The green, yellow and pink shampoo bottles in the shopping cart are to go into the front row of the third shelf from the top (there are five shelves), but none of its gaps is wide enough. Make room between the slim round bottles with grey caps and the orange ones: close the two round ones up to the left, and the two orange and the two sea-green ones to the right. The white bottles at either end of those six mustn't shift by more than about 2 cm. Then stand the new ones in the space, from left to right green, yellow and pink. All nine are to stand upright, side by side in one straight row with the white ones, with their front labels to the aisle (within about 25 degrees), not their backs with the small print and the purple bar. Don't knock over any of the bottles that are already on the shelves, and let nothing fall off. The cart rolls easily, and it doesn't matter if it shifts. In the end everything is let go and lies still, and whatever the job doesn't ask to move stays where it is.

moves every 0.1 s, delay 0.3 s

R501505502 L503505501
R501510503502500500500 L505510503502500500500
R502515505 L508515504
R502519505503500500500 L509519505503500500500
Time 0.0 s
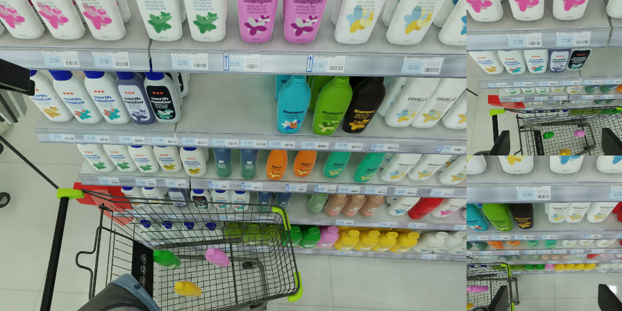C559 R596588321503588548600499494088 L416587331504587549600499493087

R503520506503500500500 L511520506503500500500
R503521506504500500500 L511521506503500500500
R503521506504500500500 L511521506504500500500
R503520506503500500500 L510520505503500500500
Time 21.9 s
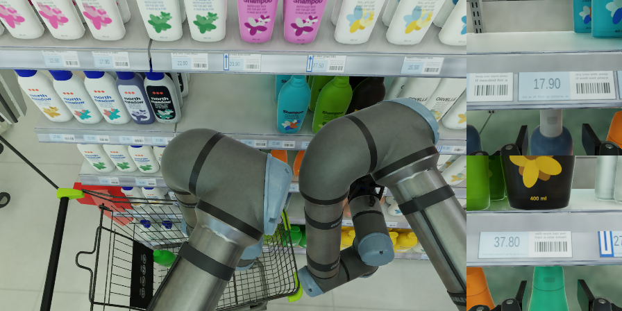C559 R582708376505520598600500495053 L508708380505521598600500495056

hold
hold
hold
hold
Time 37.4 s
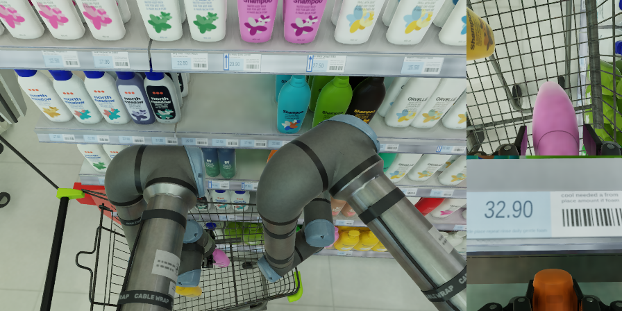C559 R556714393506507600600500494037 L473824331517599502506497600045

R513488499 L499489500500500500460
R517492499 L499483500
R521495498 L499478501
R523497498 L498475503
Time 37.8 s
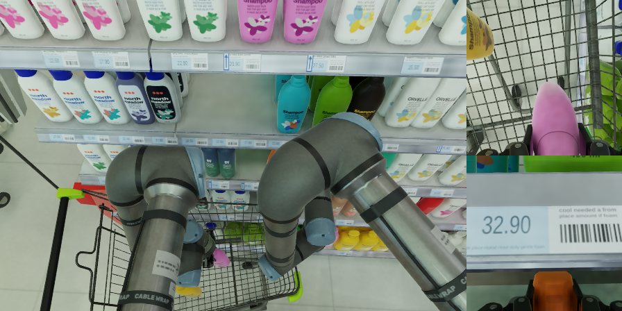C559 R557712393506508600600500494037 L473824331516599502506497600044

R523498498 L498474503
R524498498 L498474503
R524498497 L498474503
R524499497 L498474503
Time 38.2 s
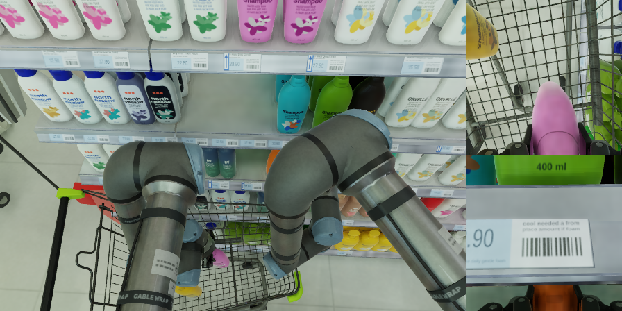C559 R562711393506508600600500494037 L473819330516599502506497600044

R524499497 L499474503
R524499497 L499474503
R524500497 L499474503
R524500497 L498474503
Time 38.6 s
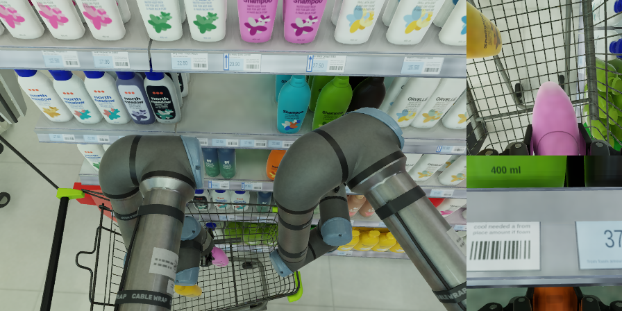C559 R567711393506508600600500494037 L472813330516599502506497600044

R525500497 L498474502
R525500497 L498474502
R525500497 L498474502
R524500497 L499474503
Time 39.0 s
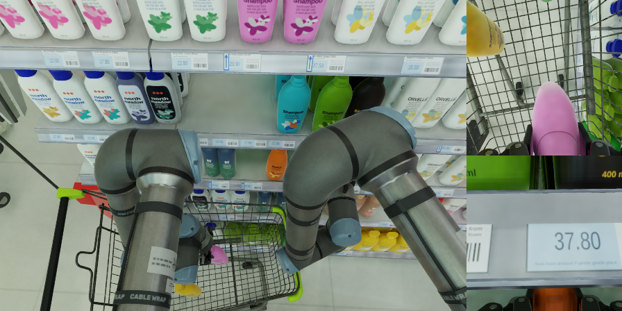C559 R573711392506507600600500494037 L472807330516599502506497600044

R524500497 L499474503
R524501497 L499474503
R524501496 L498474502
R522504497 L498474502
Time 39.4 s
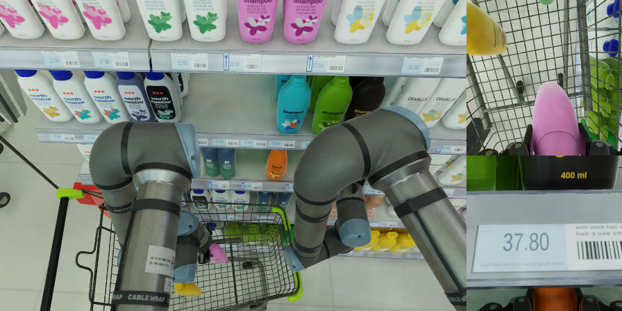C559 R579711392506507600600500494037 L472802330516599502506497600044

R519507497 L498474502
R513508497 L498474502
R508508498 L498475502
R505507499501499500516 L499475502
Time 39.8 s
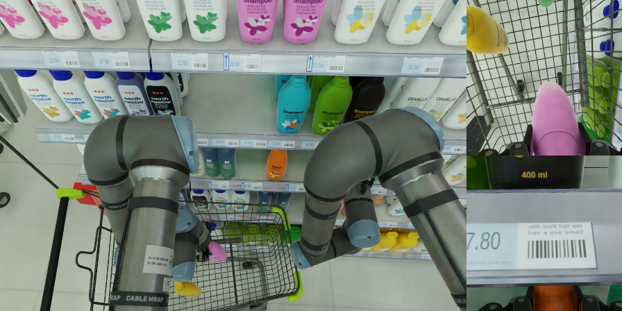C559 R584711391506508600600500494037 L471796330516599502506497600044

R502505499501499500516 L499475502
R501503499501500500516 L499474502
R501502499500500500516 L498474501
R500501494500500500515 L499480502
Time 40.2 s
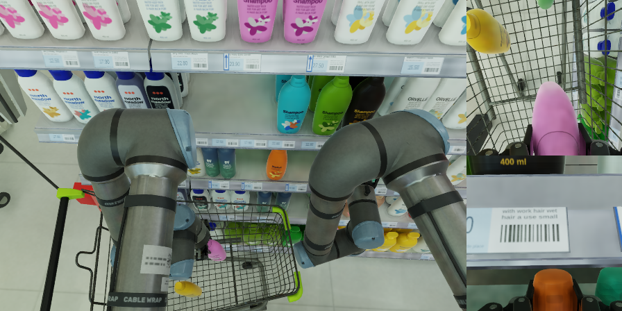C559 R586713391506507600600500494037 L471790330516599502506497600044

R500501488 L499486502
R499501483 L499491502
R499501481 L500495502
R499501484 L500497502
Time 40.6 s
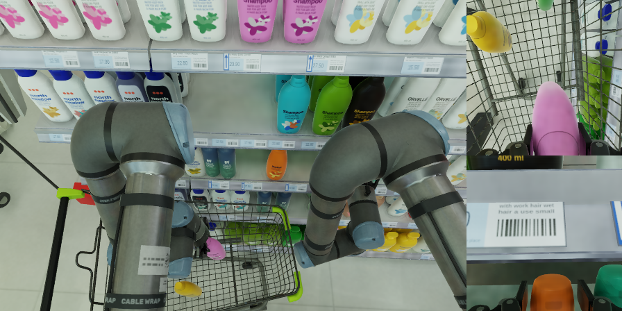C559 R587713391505507600600500494052 L471785330516599502506497600044

R499500484499500500500 L500498502
R499499485498500500500
R499499486
R499497486496500500500
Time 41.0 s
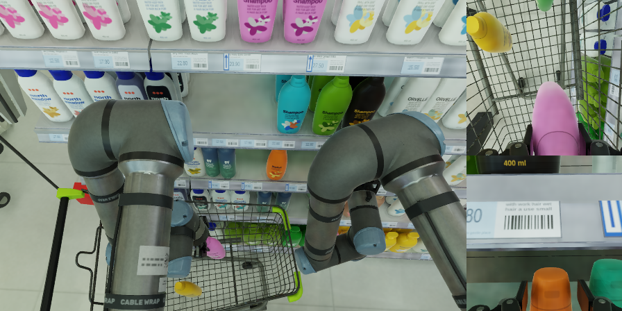C559 R586713386505507600600500495052 L470783331516599502506497600044

R499495488496500500500
R499494489496500500500
R499494491496500500500
R499494492496500500500
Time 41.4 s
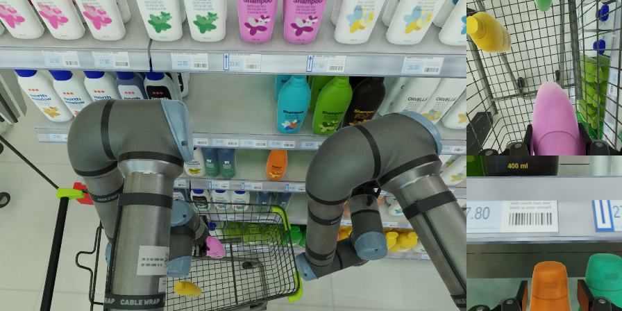C559 R586713383505510599600500495052 L470783331517599503506496600044

R499494492496500500500
R499494493496500500500
R499495493497500500500
R499495494
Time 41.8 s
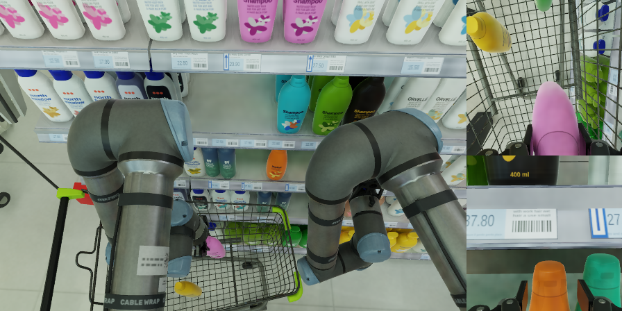C559 R586712381505513599600500495052 L470783331517599503506496600044

R499496495498500501500
R499496496
R499496496498500501500
R499496497
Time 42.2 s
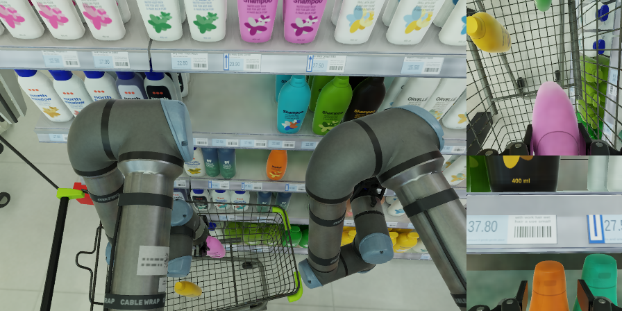C559 R586711379505516599600500495052 L470783331517599503506496600044

R499497497498500500500
R499497497
R500497496498500500500
R500497496
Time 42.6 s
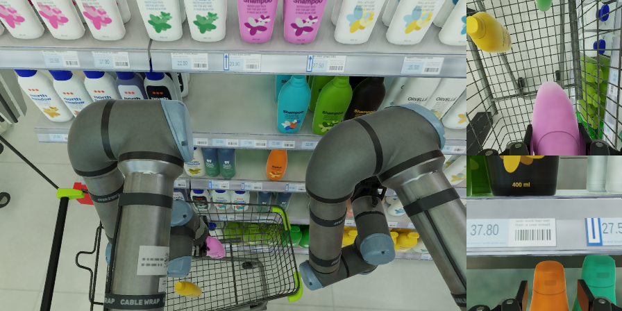C559 R586711379505517598600500495052 L470783331517599503506497600044

R500496496
R499496496498500500500
R499496497
R499497497
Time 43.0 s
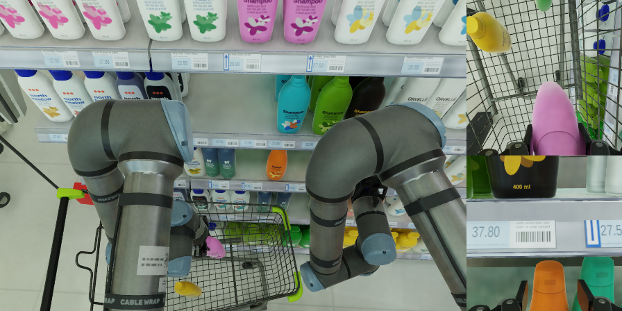C559 R586710378505518598600500495052 L470783331517599503506497600044

R499497497498500500500
R499498498
R499498499
hold
